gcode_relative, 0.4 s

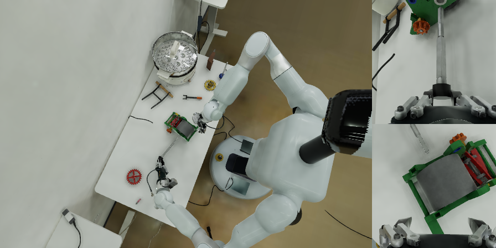R 436 -70 114, 22 13 -97, 68 -73 5, 90. L 576 209 45, 44 -67 -60, -67 20 -71, 28. Camera 390 213 1336, 9 -21 -97, -93 -37 0

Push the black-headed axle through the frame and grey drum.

T1 G91 G1 X-14.1 Y-12.7 Z-1.4 A0.9 B1.3 C15.8 S89.8
T2 G91 G1 X0.0 Y0.0 Z0.0 A0.0 B0.0 C0.0 S0.0
